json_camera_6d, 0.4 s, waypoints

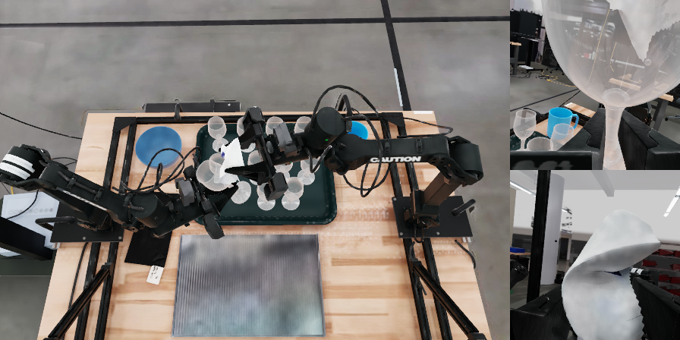R -51 -19 651, -92 18 -36, -29 -91 31, 38. L -50 39 792, 90 -44 9, 40 72 -57, 8. Camera 1047, -1 -42 -91
{"right": {"position": [-0.051, -0.019, 0.651], "rotation": [0.269, -0.386, -0.882, -0.294, -0.905, 0.307], "gripper": 0.038}, "left": {"position": [-0.050, 0.039, 0.792], "rotation": [-0.185, -0.546, -0.817, 0.403, 0.716, -0.569], "gripper": 0.008}}

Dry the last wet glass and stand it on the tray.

{"right": {"position": [-0.052, -0.019, 0.651], "rotation": [0.271, -0.387, -0.882, -0.294, -0.905, 0.306], "gripper": 0.035}, "left": {"position": [-0.050, 0.039, 0.793], "rotation": [-0.214, -0.592, -0.777, 0.538, 0.593, -0.599], "gripper": 0.000}}
